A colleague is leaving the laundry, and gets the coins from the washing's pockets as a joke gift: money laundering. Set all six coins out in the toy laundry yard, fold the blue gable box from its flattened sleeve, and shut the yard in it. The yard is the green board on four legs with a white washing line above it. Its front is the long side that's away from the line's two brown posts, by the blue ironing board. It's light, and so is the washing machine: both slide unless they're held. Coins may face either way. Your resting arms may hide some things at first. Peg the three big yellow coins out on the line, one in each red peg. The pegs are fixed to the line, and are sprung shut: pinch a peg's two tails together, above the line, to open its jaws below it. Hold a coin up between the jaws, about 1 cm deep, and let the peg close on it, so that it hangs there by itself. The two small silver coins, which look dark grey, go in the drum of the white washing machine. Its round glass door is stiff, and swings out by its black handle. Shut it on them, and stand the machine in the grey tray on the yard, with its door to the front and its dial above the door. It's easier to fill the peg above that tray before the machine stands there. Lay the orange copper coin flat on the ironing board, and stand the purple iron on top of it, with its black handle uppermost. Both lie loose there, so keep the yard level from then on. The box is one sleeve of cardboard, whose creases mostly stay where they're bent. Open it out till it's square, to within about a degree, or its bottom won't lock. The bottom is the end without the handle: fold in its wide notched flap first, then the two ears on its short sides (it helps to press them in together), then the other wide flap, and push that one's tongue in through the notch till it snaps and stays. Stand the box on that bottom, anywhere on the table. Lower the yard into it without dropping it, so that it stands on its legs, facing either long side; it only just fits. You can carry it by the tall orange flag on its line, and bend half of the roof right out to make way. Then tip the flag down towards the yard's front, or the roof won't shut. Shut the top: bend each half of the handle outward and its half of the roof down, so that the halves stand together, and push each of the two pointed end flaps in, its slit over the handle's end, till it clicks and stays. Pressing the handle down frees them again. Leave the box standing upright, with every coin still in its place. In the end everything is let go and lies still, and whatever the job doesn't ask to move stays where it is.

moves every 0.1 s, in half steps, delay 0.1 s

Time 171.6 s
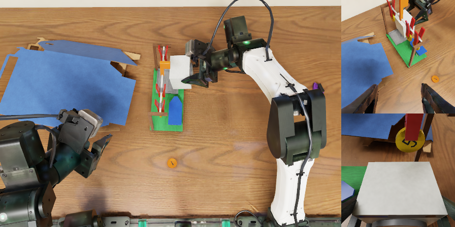C571 R508695351415553503504500600076 L460652292542561567584501445050

R495504494495500503490 L509514491498504496500
R497504493495500503490 L507514492497504495500
R497504493495500503490 L506514490498504496500
R495504494495500503490 L507514492498504496500
R497504493495500503490 L509514491498506496500
R497504493495500503490 L509514491498504496500
R497504493495500503490 L507514492498504496500
R497504493495500503490 L506514490498504496500
R495504494495500503490 L506514490498504496500
R495504494 L507514492498504496500
R496502495 L507514492498504496500
R497502495 L507514492498504496500
R497502495 L506514490498504496500
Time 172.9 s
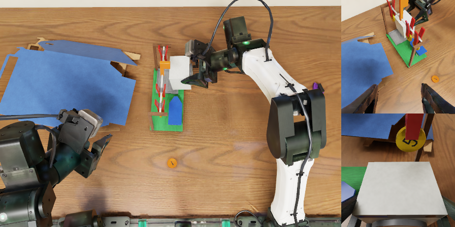C571 R507695351416553503504501600076 L460652292542561567584501445050

R497502495 L506514490498504496500
R496500497 L509514491498506496500
R496500497 L509514491498506496500
R496500497 L509514491497504495500
R495496494 L509514491497504495500
R491492491500500500490 L506514490498504496500
R491492491 L507514492498504496500
R494488492 L509514491498506496500
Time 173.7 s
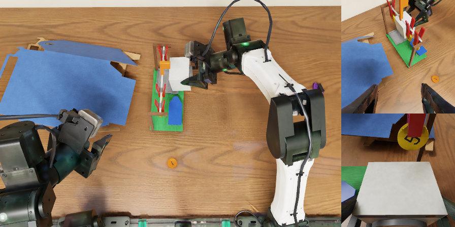C571 R507696350416554502504502600076 L460652292542561567584501445050

R499490498 L509514491498506496500
R501494502 L507514492498504496500
R500492500 L507514492497504495500
R502492499 L506514490497504495500
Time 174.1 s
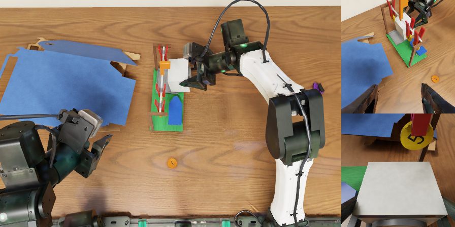C571 R506697349416554502504502600076 L460652292542561567584501445050

R504492500 L509514491498506496500
R504492500 L509514491498506496500
R503492501 L509514491498504496500
R503492501 L509514491497504495500
R502492499 L506514490497504495500
R503492501 L506514490498504496500
R504492500 L509514491498506496500
R503492501 L507514492498504496500
R502492499 L509514491498504496500
R504492500 L509514491497504495500
R504492500 L506514490498504496500
R502492499 L506514490498504496500
R503492501 L507514492498506496500
R503492501 L507514492498506496500
R504492500 L509514491498504496500
R503492501 L509514491498504496500
R502492499 L506514490497504495500
R503492501 L505514491498504496500
R504492500 L509514491498506496500
R504492500 L509514491498504496500
R503492501 L509514491498504496500
R503492501 L506514490498504496500
R504492500 L505514491498504496500
R503492501 L506514490498504496500
R504492500 L509514491498504496500
R503492501 L509514491498504496500
R493492499 L506514490498504496500
R483492501 L505514491498504496500
R473494499 L506514490498504496500
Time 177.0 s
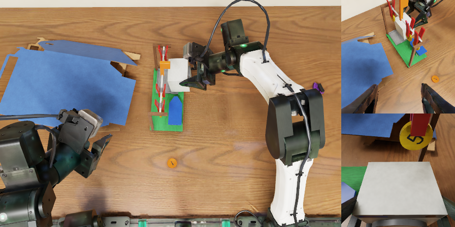C571 R506697350416554502504502600076 L460652292542561567584501445050

R469494499 L509514491498504496500
R471496498499500503490 L509514491498504496500
R474498501 L506514490498504496500
R483500501497502504490 L505514491498504496500
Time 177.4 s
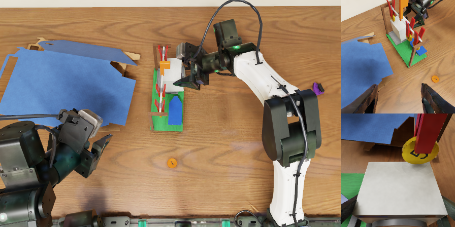C571 R501696350415553502503500600076 L460652292542561567584501445050

R485504501498502505490 L506514490498504496500
R485506501496502506490 L509514491498504496500
R483508497494500507490 L509514491498504496500
R484506494494500505490 L506514490498504496500
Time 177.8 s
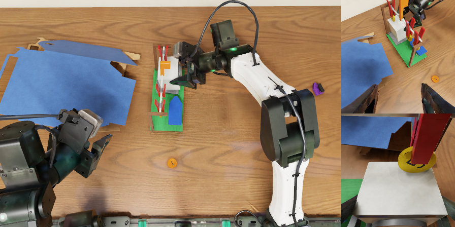C571 R499696351414551504504499600076 L460652292542561567584501445050

R492508493494500512490 L505514491498504496500
R496510491494498516490 L506514490498504496500
R499510489491498513490 L509514491498504496500
R504506489491498509490 L507514492498504496500
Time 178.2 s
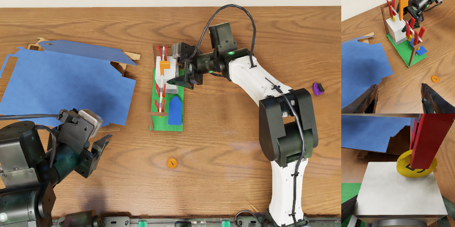C571 R497697351412547505504497600076 L460652292542561567584501445050

R505506491492500506490 L506514490498504496500
R504506494493500503490 L506514490498504496500
R504506494493500503490 L509514491498506496500
R506506495493500503490 L507514492498504496500
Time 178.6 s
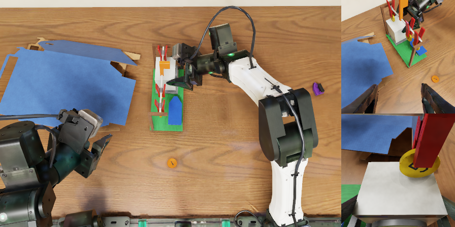C571 R496697351411545504504498600076 L460652292542561567584501445050

R506506495493500503490 L509514491497504495500
R506506495493500503490 L509514491497504495500
R505502497495500503490 L507514492498504496500
R505502497 L506514490498504496500
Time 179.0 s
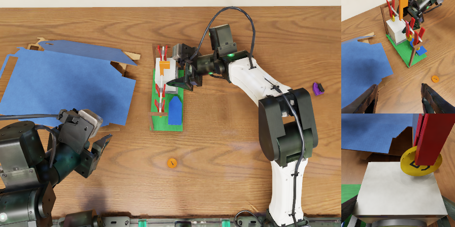C571 R497697350411545504504499600076 L460652292542561567584501445050

R505502497 L507514492498504496500
R505502497 L509514491498506496500
R505502497 L509514491498506496500
R505502497 L507514492498504496500
R503502496 L509514491498504496500
R500502496 L509514491498504496500
L506514490498504496500
L505514491498504496500
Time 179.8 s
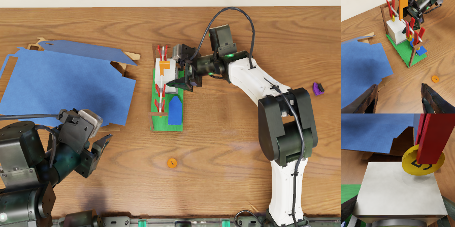C571 R496698350411545503504500600076 L460652292542561567584501445050

L506514490498504496500
L509514491498504496500
L509514491498504496500
L506514490498504496500
L505514491498504496500
L506514490498504496500
L509514491498504496500
R503500501500500500517 L509514491497504495500
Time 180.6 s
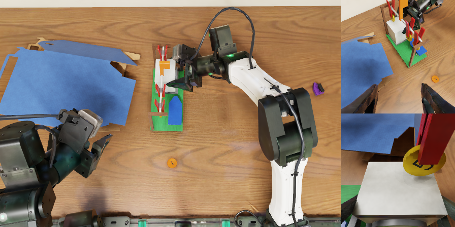C571 R496697349410544502503501600076 L460652292542561567584501445050

R503500501500500500517 L506514490498504496500
R503500501500500500512 L506514490498504496500
R504502503 L509514491498506496500
R504504505 L509514491498506496500
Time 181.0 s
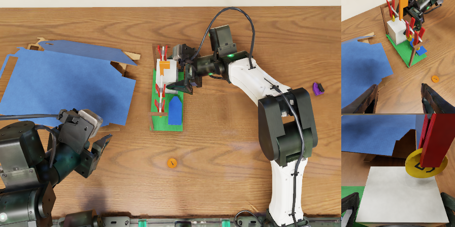C571 R496697349410543501502502600092 L460652292542561567584501445050

R504504505 L507514492498504496500
R505506506 L509514491498504496500
R505506506 L509514491498504496500
R505506506 L506514490498504496500
R505506506 L505514491498504496500
R525496506 L506514490498504496500
R545486505 L509514491498504496500
R564470509505502497500 L509514491497504495500
